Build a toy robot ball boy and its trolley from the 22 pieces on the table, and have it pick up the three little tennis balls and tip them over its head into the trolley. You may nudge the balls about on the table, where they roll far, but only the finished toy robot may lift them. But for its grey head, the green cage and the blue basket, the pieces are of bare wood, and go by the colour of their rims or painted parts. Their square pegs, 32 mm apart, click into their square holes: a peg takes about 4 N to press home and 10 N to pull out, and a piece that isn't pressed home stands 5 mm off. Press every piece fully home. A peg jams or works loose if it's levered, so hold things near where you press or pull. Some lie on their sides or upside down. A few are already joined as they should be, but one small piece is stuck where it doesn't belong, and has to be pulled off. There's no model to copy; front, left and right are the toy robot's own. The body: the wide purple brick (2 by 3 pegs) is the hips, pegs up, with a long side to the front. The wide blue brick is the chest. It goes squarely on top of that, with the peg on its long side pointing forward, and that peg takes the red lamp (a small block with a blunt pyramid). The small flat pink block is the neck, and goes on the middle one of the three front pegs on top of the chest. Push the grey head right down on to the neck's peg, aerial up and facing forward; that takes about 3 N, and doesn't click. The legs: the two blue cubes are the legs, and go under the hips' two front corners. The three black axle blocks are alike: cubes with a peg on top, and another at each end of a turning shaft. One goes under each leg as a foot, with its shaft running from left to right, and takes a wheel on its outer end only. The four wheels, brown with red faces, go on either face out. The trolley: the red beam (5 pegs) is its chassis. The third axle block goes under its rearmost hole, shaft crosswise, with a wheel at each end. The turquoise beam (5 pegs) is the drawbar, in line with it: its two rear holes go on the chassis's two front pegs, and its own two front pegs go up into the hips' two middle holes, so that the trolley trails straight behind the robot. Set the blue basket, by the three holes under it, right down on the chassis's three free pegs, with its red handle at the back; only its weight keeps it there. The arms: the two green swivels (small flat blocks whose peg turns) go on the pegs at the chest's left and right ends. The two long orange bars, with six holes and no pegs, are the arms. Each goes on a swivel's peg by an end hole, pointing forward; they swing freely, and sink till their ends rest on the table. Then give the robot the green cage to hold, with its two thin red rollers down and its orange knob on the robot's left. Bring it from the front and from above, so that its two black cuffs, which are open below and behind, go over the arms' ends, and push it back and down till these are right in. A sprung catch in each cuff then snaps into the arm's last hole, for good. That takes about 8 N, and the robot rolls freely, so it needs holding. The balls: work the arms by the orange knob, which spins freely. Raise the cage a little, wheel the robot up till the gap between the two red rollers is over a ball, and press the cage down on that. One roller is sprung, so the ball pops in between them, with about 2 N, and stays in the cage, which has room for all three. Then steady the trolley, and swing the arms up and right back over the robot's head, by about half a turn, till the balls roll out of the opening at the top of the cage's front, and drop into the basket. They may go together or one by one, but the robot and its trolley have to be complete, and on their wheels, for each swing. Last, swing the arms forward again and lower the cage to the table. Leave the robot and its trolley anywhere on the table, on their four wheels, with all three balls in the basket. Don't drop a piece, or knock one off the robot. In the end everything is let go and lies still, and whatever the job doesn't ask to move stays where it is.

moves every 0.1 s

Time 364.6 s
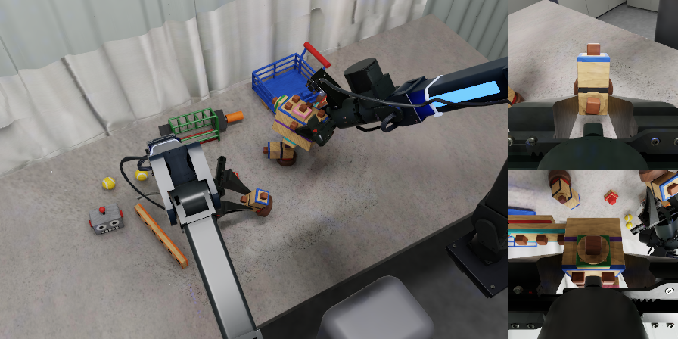C554 R523704428429563532446479419063 L497734406590543502490524404031

R465491480519484508490 L502493499
R477490489514490507490 L502495499
R478493488514491508490 L502495499
R475497484515489509490 L503495498
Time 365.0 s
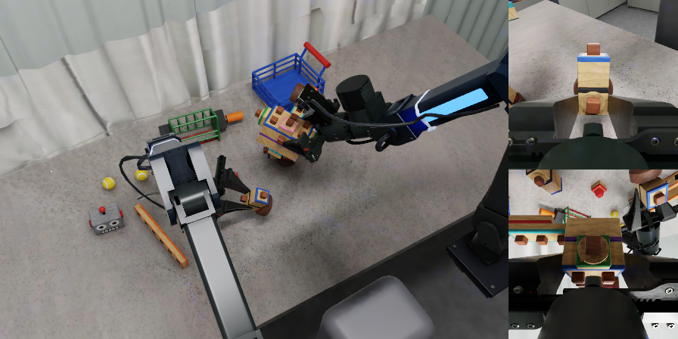C554 R516706421422555530458489410063 L497734406590543502490524403031

R479496487512491507490 L503496498
R478494483513490509490 L502497499
R477496479515489510490 L502497500
R483497484513492508490 L501498500
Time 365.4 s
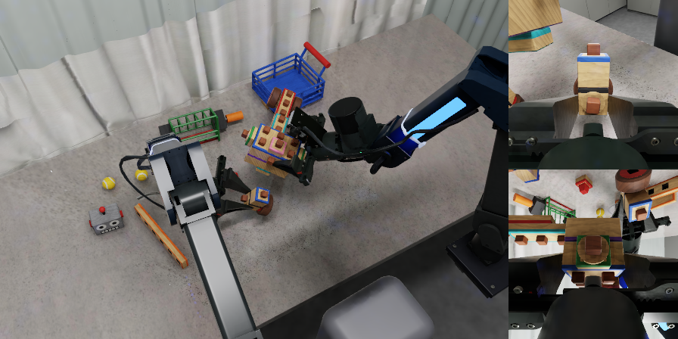C554 R509711413416548524471498404063 L498733405591542501491523403031

R485494484512492509490
R486492485512493510490
R487493482511492509490
R490490487509494508490
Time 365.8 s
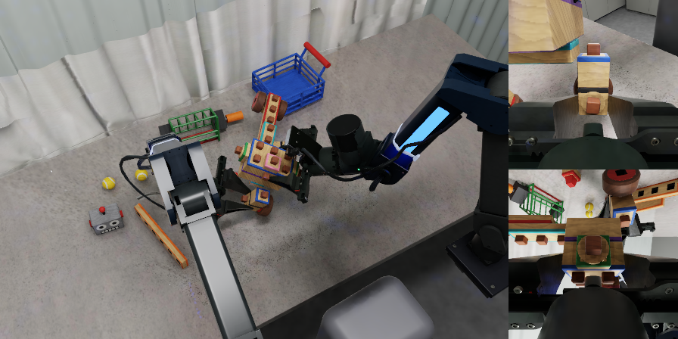C554 R506713407411541521479506402063 L498733405591542501490522403031

R492490489508495508490
R494492488507495507490
R495493489506496506490
R495493491506496505490
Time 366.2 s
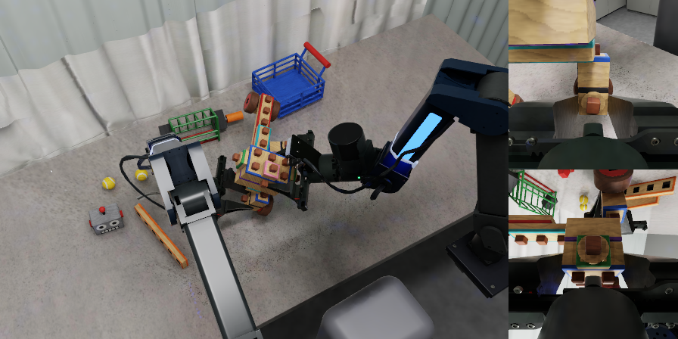C554 R505713403409537519484510402063 L498733405591542501491523403031

R496493492505496505490
R496494492505497505490
R496495490505496505490
R497495492505497504490
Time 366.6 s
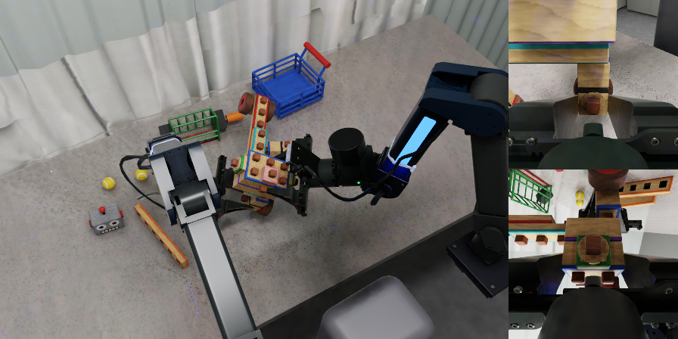C554 R504713401407534517487513402063 L498733405591542501491522403031

R498494495504498504490
R499493498503499504490
R499493499502499503490
R499493499502499503490
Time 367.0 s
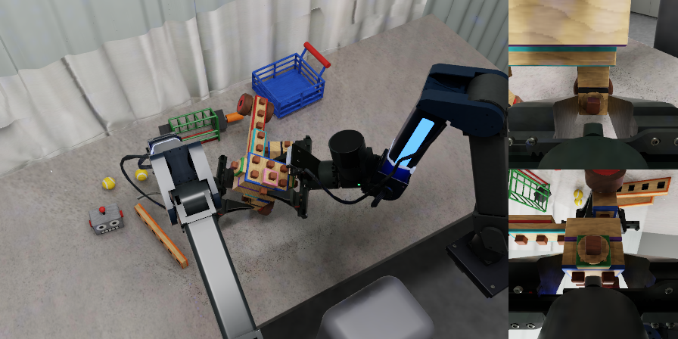C554 R504714400407533517487514402063 L498733405591542501491522403031

R499493499502499503490
R499493499502499503490
R498494499 L499502500
R498495500
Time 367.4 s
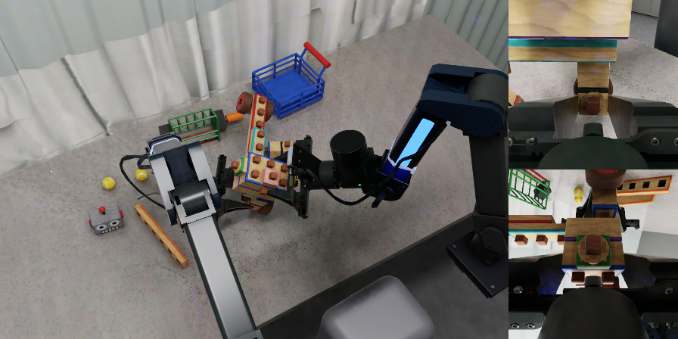C554 R504713400407532517488515402063 L498732406591542501491523403031

R499496500
R499498500
hold
hold
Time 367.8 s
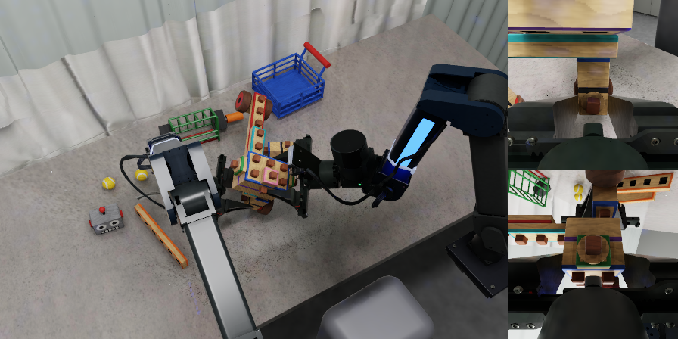C554 R504712400406531516488515402063 L498733406591542502491523403031

hold
hold
L499501499500500502490
L498501499501499503490
L499498499
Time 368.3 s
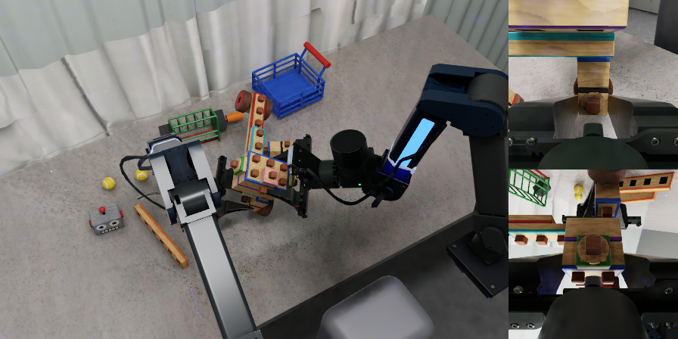C554 R504712400406531516488515402063 L498733405590543502491523403031

L501496500
L501496499
L502496499
L500496499
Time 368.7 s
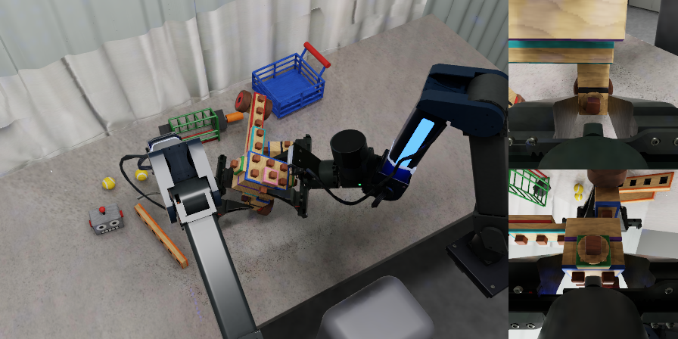C554 R504712400406530516488515402063 L498732405590544503491523403031

L499497500
L498498499
L499498499
L499498499
L499498499
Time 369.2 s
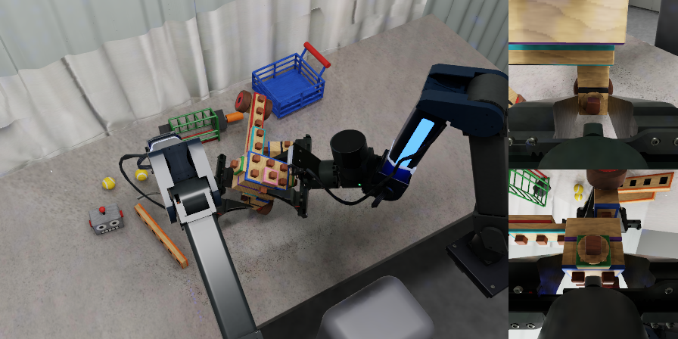C554 R504712400406531516488515402063 L498732405590544503491523403031

hold
hold
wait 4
L501499500
L501498500
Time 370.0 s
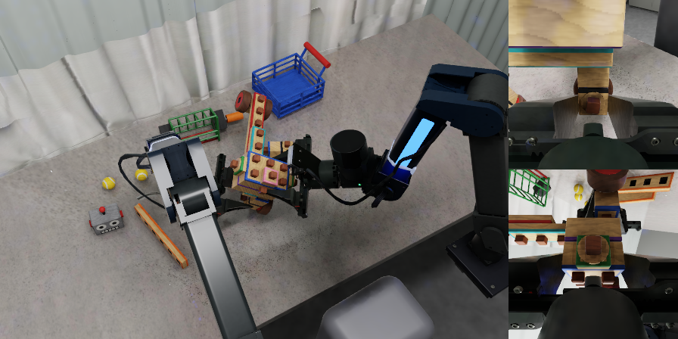C554 R504712400406531516488515402063 L497731405590544503491524403031

L501498501
L502499500
L502498500
L502498500
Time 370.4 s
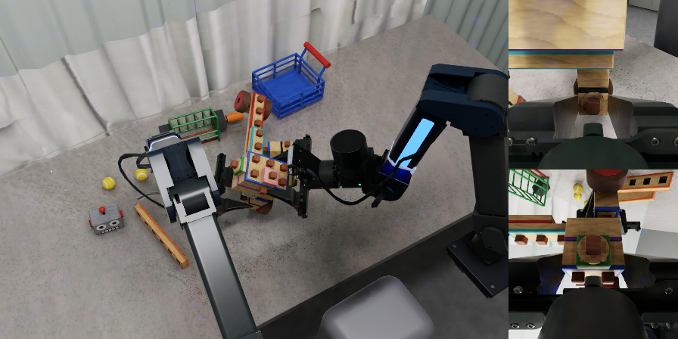C554 R503712400406530516488515402063 L497730405590544503491524403031

L503497501
L503497500
L503497500
L503498501
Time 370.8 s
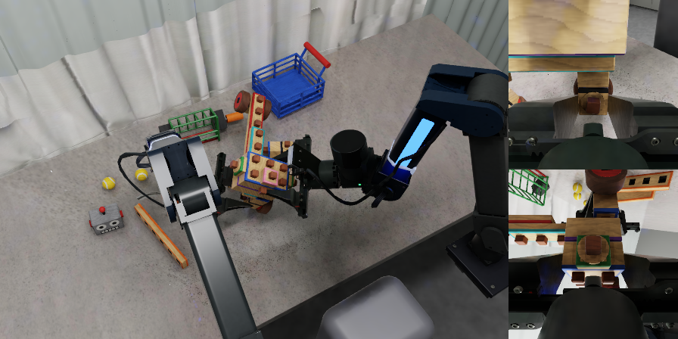C554 R503712399406530516489515402063 L497730405589545503491524403031

L503499501
L503499501
L502500501
hold
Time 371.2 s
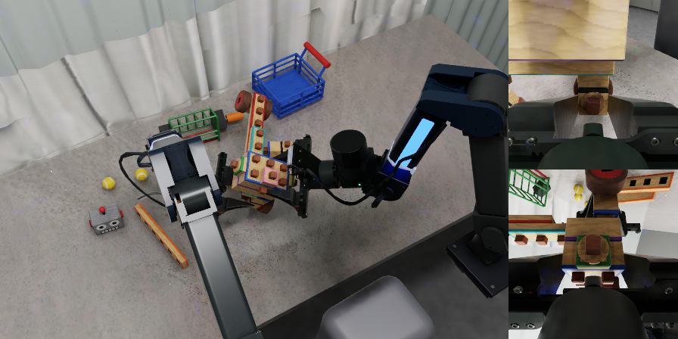C554 R504712400406531516488515402063 L498730405590544503491524403031

hold
hold
R501503500499501499490 L502496500
R502507500499501497490 L504492500499498499490
R504511500498501495490 L507488499497498497490
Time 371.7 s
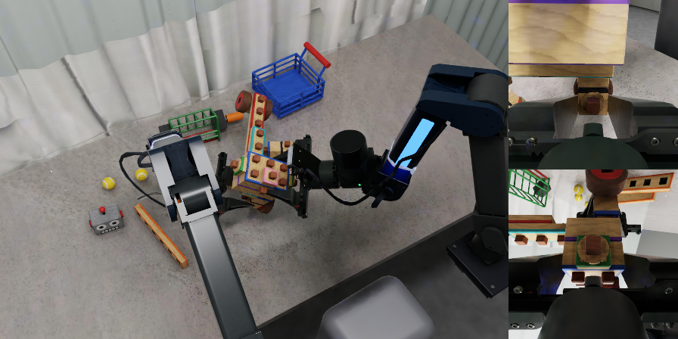C554 R504712400406531516488515402063 L498729405589545503492523403031

R505514500498501494490 L509485499496498494490
R506517500498502493490 L510484499495498492490
R506516500498502494490 L508485500497497493490
R508519501498502492490 L510483500496497492490
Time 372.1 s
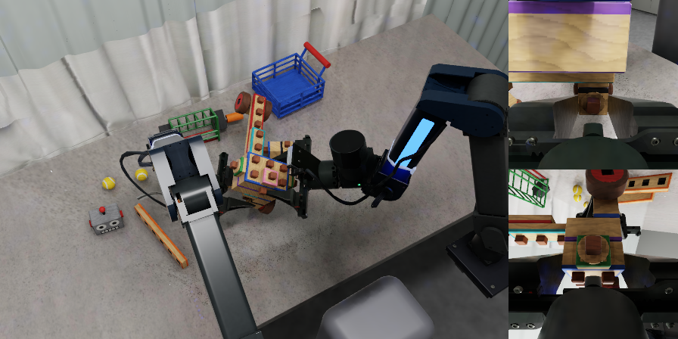C554 R503712399406531516488515402063 L499729404590544502491522403031

R509521502498503491490 L512481501497497491490
R510524502497503490490 L513478502497497489490
R510524502497503490490 L513478502496497489490
R510525502498503490490 L513478502497496490490
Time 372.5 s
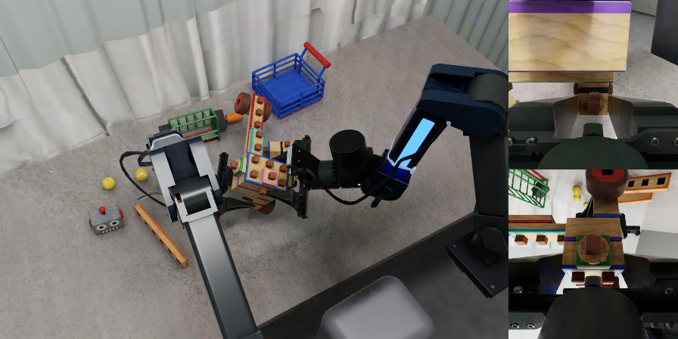C554 R503712399406532516489514402063 L499729404590543501490522403031

R510525502498503490490 L513477503498496492490
R510524502498503490490 L512477503497495492490
R510524503498504490490 L512476503496495492490
R510525503498504490490 L513477503496496491490
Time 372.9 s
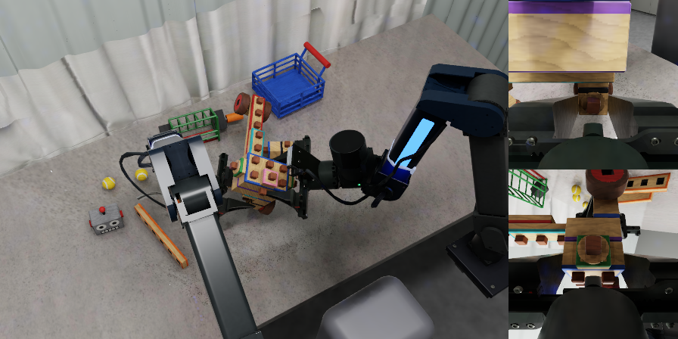C554 R503712399406531515489515402063 L499729404590544502491522403031

R511525503498504490490 L513477503496496491490
R511525503498504490490 L513477503496496491490
R511525503497504490490 L513478503496496491490
R511525503497504490490 L513478503496496491490
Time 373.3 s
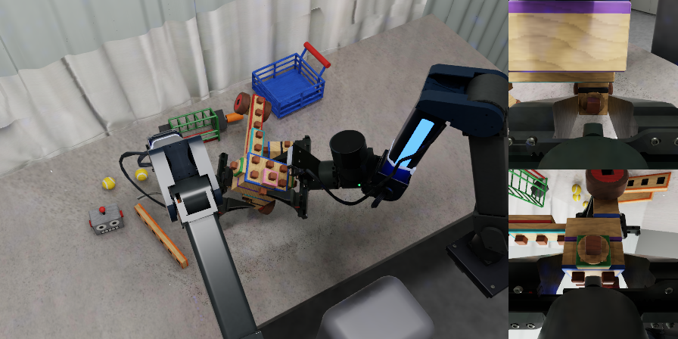C554 R503712399406531515489515402063 L499729404590544501491522403031

R511525503497504489490 L513478503496496491490
R511525503498504489490 L513478503497496491490
R511526503498504489490 L512478503497496491490
R510526503498504490490 L512479503497496491490
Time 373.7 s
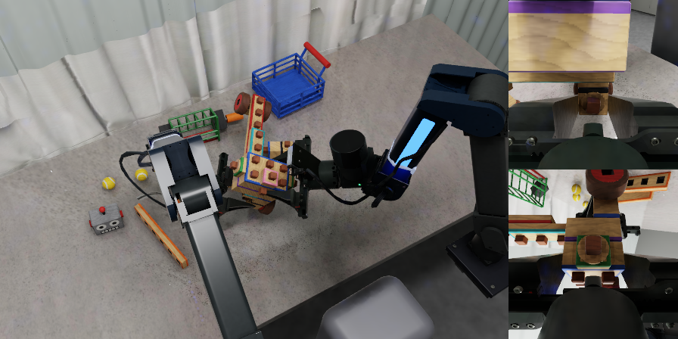C554 R503712399406531515489514402063 L499728404590544501491522403031

R510526503498504490490 L512479503497496491490
R510526503498504489490 L513479503497496491490
R511526503498504489490 L513479503497496491490
R511526503498504489490 L513479503497496491490
R509521503498503491490 L510483503497496493490
R507516502498502493490 L508488502498497495490
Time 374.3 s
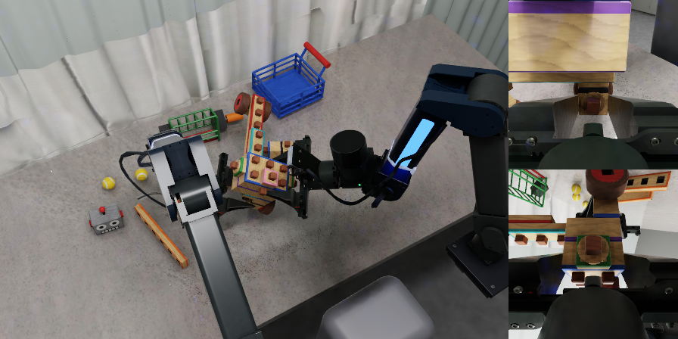C554 R503712399406531515489514402063 L499728404590544501491522403031

R505512501499502495490 L505492502499498496490
R504508501499501496490 L503496501499499498490
R502504500500501498490 L501500501500500499490
R500500499500500499490 L498505500501501501490
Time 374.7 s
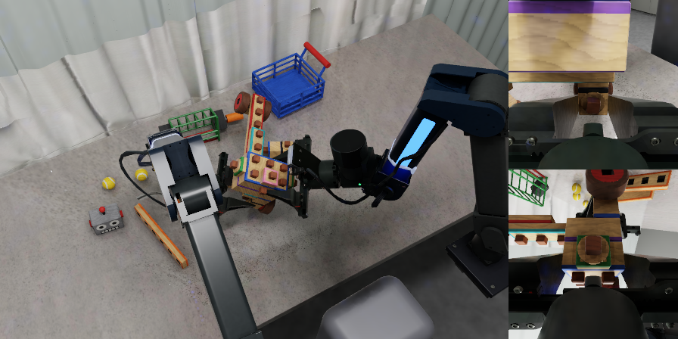C554 R503712399406531515489514402063 L499728404590544501491522403031

L498505500500501501515
R501502498 L499505499500500501516
R501502498 L498505499500500501513
R500499498 L495508499501501503500
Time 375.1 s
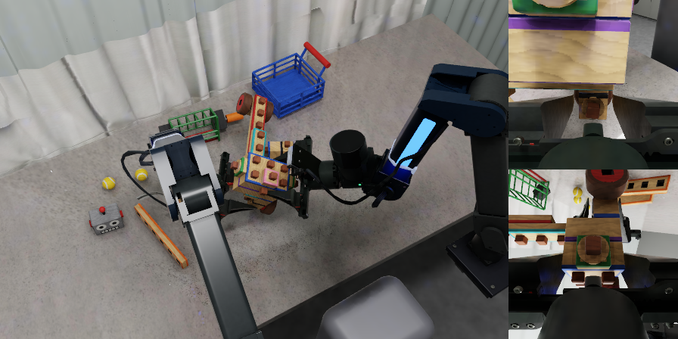C554 R504713399407532516488514402063 L500727404591542501492521402045

R499498498 L494507500502501503500
R499497498 L494508499502501503500
R499498498 L495507499501501503500
R499498499 L484499497
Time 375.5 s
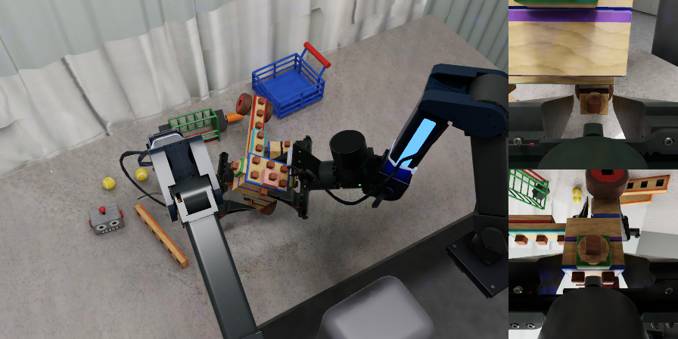C554 R504713399407532516488514402063 L498728404590544501491522403045

R499498500 L475491495
R499498499 L470485488500500502534
L469485481499500503534
L477487483500501503521
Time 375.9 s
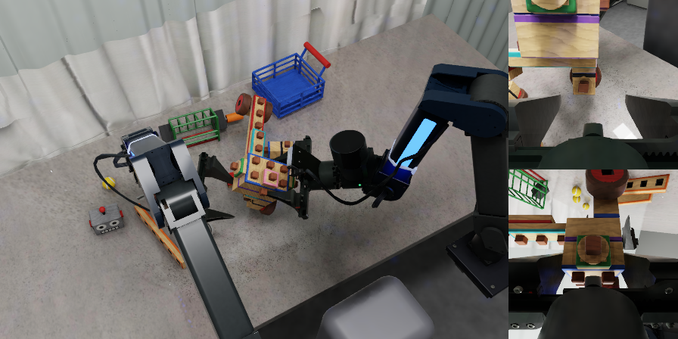C554 R504712399407532516489514402063 L487724400588547503491521403077

L480487480500501504500
R499499501 L480487475499500505500
R498499501 L478486473499499505500
R492500502498500498490 L479487472500500505500
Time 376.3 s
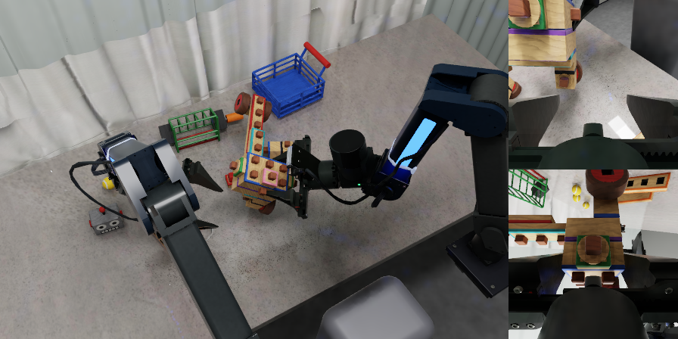C554 R503712399406532515489515402063 L480718391586551503492519402079

R487502504496501494490 L481489469500500505500
R487505504495502492490 L483489470500500505500
R488506505494503490490 L484489470500500505500
R488506505494503489490 L486489468500501505500
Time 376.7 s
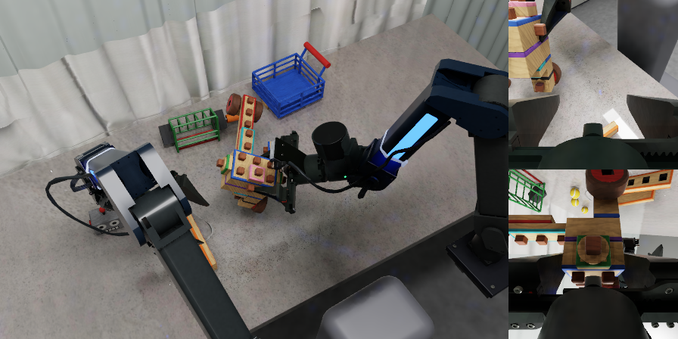C554 R497711400409540515489511401063 L474714379583556503492518402079

R492505504496503491490 L490493476500501504500
R492503503496503490490 L495497489
R491502504495503488490 L499500498
R489501503494503487490
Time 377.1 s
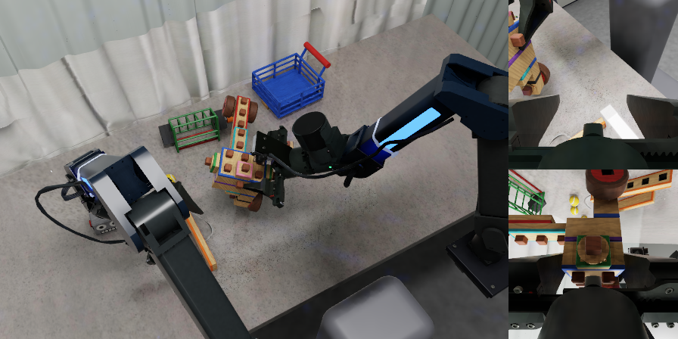C554 R492710401415550514488508401063 L472713375582558503492517402079

R490504502494504486490
R492510501494504483490
R493515501494504481490
R496518500494505480490
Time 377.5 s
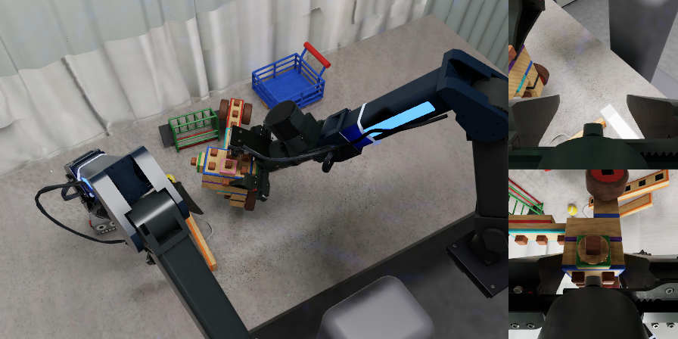C554 R487709401425565513487505401063 L472713374582558503491517402079

R498517499495505480490
R501515497496504479490
R503513497496504479490
R507511496497504479490
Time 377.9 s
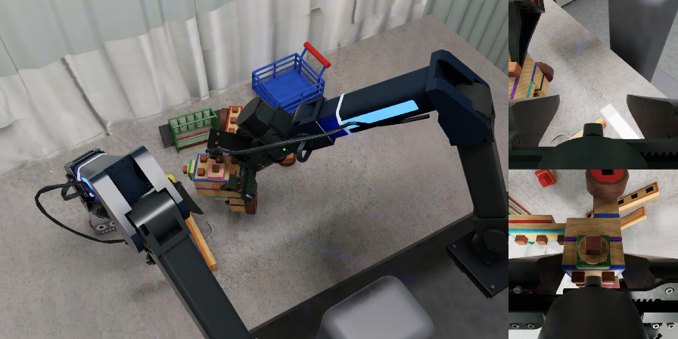C554 R484711400440579512486504401063 L472713374581558503491518402079

R511511496497505478490
R516511495498505477490
R519512494499504477490
R524516493500504475490
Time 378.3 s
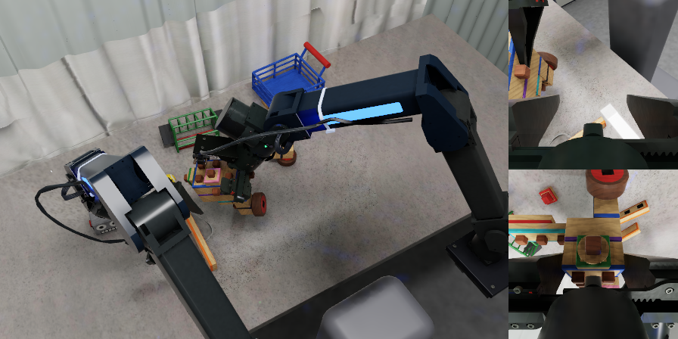C554 R485711397458590511485505401063 L472713375581558503491518402079

R527518493500504474490
R532519493501504473490
R535518493502503472490
R529513497502503479490 L492499504499497500500
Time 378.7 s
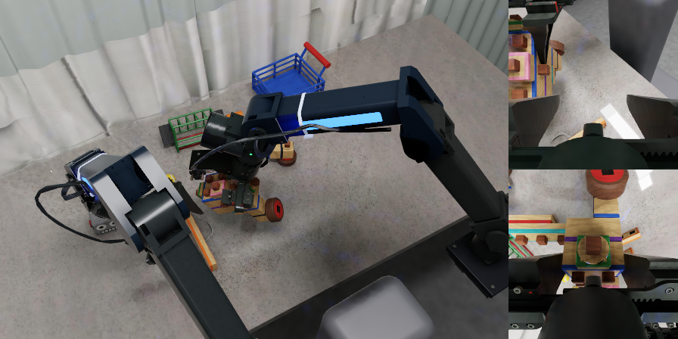C554 R490715394481597512486509401063 L471713375581558503491518402079

R522509500502503487490 L485498508499493501500
R517505504502503491490 L489499517498493500500
R515504504502502492490 L497500527498496499500
R516505504502502492490 L509501534
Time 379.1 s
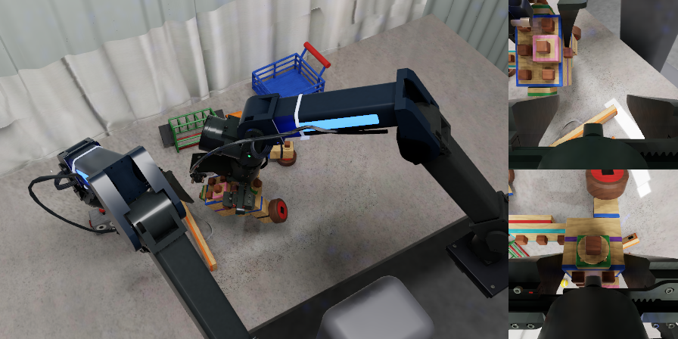C554 R491715393484598512486510401063 L467713383579561507494518402079

R517506504502502492490 L516501534498500498500
R513505503502502494490 L514501524498500498500
R508503502501501496490 L513501519498500498500
R504502501 L512501517498500498500
